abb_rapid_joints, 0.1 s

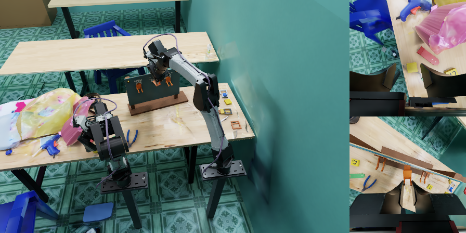R joints 31 121 127 -57 5 -4, 453 24 227, 58 25 -77, 51 -85 11, 23. L joints 16 69 32 -25 -44 -49, 201 389 71, 14 75 -64, 98 -21 -4, 74. Camera -539 74 974, 69 -10 -72, -14 -99 0
T_ROB_R: MoveAbsJ [31.2,121.3,127.0,-56.9,5.0,-3.6], vmax, fine, tool0;
T_ROB_R: g_MoveTo 22.7;
T_ROB_L: MoveAbsJ [16.0,69.0,31.5,-24.6,-43.6,-49.2], vmax, fine, tool0;
T_ROB_L: g_MoveTo 73.8;

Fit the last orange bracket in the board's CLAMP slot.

T_ROB_R: MoveAbsJ [31.4,123.0,130.2,-58.5,6.4,1.2], vmax, fine, tool0;
T_ROB_R: g_MoveTo 9.8;
T_ROB_L: MoveAbsJ [16.0,69.0,31.5,-24.7,-43.6,-49.2], vmax, fine, tool0;
T_ROB_L: g_MoveTo 73.7;
